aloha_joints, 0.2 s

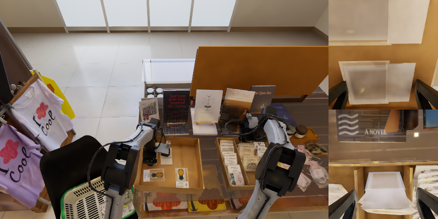R joints -27 121 101 -54 -8 -24, 435 -419 91, 31 1 -95, -2 -100 -2, 72. L joints -19 126 93 -58 2 72, 386 92 17, -2 -2 -100, -100 2 2, 85. Camera -51 53 876, 67 -4 -74, -4 -100 2
[-0.329, 2.197, 1.625, -1.012, 0.027, 1.263, 0.86, -0.463, 2.118, 1.766, -0.941, -0.146, -0.424, 0.74]

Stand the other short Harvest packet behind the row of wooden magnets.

[-0.330, 2.199, 1.614, -0.982, 0.024, 1.261, 0.75, -0.462, 2.140, 1.756, -0.929, -0.147, -0.423, 0.73]
